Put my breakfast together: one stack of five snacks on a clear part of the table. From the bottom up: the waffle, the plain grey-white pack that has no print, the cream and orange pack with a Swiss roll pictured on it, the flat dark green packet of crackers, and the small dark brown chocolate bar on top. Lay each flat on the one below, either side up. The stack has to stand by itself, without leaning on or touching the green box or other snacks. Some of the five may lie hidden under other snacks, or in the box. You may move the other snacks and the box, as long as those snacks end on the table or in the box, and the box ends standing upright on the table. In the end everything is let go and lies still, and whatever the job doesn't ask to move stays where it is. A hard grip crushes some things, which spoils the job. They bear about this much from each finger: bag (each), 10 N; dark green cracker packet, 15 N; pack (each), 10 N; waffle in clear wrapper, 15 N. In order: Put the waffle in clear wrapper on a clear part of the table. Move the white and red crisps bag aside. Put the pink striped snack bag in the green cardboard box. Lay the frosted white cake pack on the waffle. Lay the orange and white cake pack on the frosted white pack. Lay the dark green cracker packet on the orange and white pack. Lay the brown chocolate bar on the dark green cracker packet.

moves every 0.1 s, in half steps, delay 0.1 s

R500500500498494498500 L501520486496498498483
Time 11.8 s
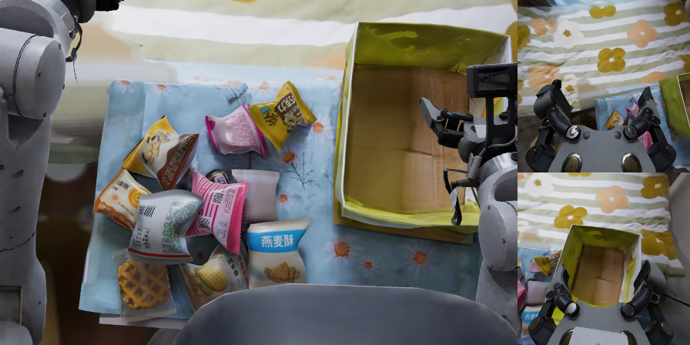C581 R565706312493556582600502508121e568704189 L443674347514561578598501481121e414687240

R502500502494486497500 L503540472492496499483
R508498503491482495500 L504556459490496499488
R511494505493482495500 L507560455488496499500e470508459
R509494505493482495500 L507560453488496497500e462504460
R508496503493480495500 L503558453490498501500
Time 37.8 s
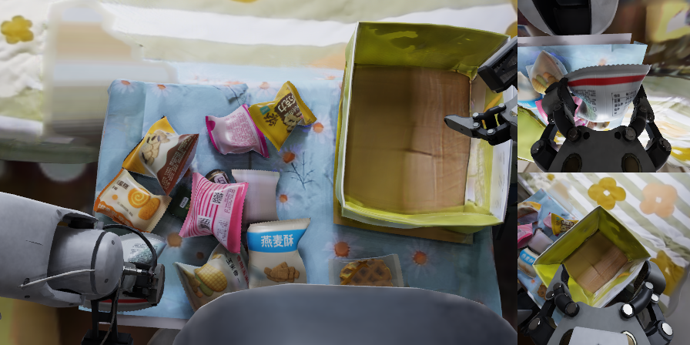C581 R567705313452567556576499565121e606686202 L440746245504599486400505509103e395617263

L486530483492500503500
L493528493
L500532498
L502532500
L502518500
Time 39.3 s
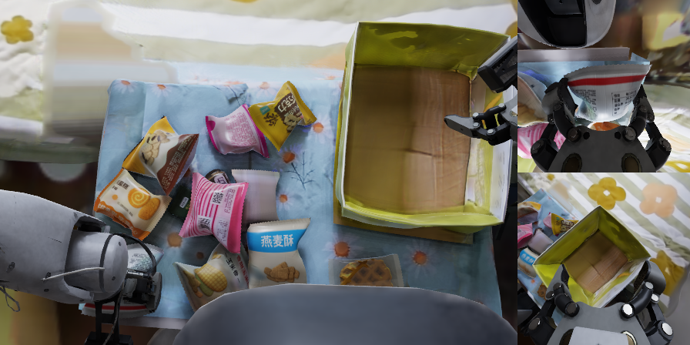C581 R567705313452567556576499565121e606686202 L437760241502598481400503508103e399629267

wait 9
R479506492497498494500 L502502502500500500518
R458514484497494488500 L502502502500500500518
R437518478496492484500 L500482500500500500513
R433520477494492483500 L500464498
R431516477494490485500 L498458498
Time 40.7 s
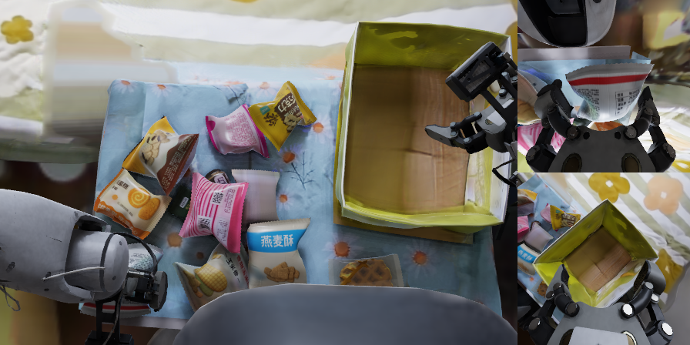C581 R559709310457573553574495567121e605686203 L438758242502598482400503509120e399627266

R431516479494490485500e501494526 L489456509500488498500
R429518477494490483500e503490532 L482452520498480496500
R437518476496490480500 L478454524498478496500
R435516477494490483500 L479464526498476496500
R429518477494490485500 L477472527496472496500
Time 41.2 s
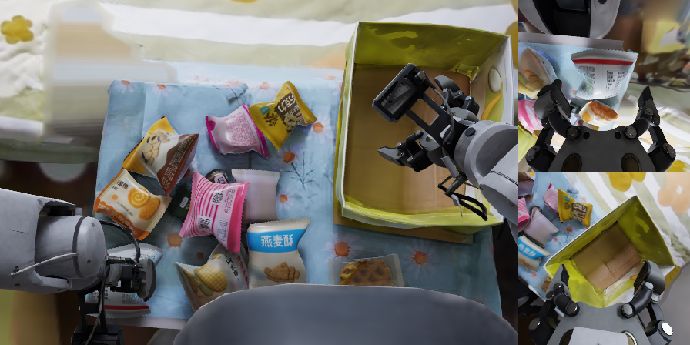C581 R544714304467582546567487573121e603687210 L435747245507598481400506496120e391617260

R429514479494490485500e489492547 L475476529496474496500
R429516477492490485500e492486553 L475476531496474496500
R435516479494488483500 L473476529496474496500
R435518479494488485500 L475478529496474498500
R431518477492490485500e472490557 L475478529496474498500
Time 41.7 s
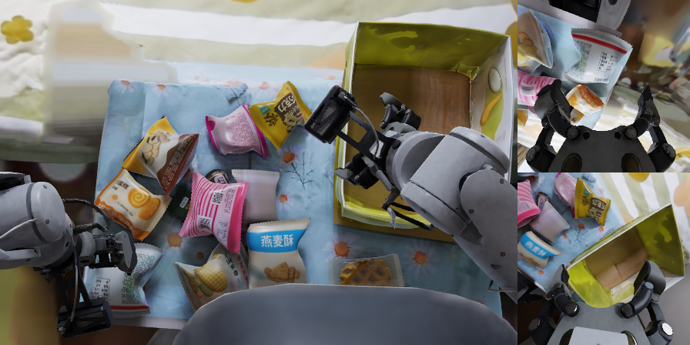C581 R528720298476589538559483579121e597686221 L429741252515597478404509474120e384612251

R429518477492490485500e486460580 L475476531494474497500
R438514482494488483500 L475478529494474497500
R442516484494488483500 L475478529494474497500
R436518481492488483500 L473476527494474497500
R438516480492488483500e456440583 L475476529494476499500
